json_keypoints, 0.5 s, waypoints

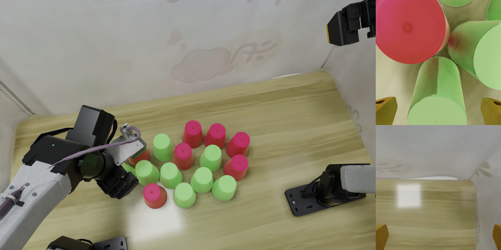R 274 -361 304, 47 -2 -88, -4 -100 0, 94. L 180 187 75, 10 -17 -98, -87 -50 0, 75. Camera -5 61 713, 37 -10 -92, -25 -97 0
{"right": {"points": [217.6, -358.8, 410.4, 275.8, -304.3, 304.2, 271.6, -418.2, 304.5]}, "left": {"points": [168.8, 208.0, 192.3, 139.2, 163.7, 74.8, 221.3, 211.0, 74.5]}}

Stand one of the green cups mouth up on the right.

{"right": {"points": [194.2, -334.7, 337.2, 272.0, -260.0, 259.8, 276.2, -372.1, 239.6]}, "left": {"points": [173.2, 205.9, 240.3, 165.6, 167.7, 123.5, 213.0, 195.6, 124.3]}}
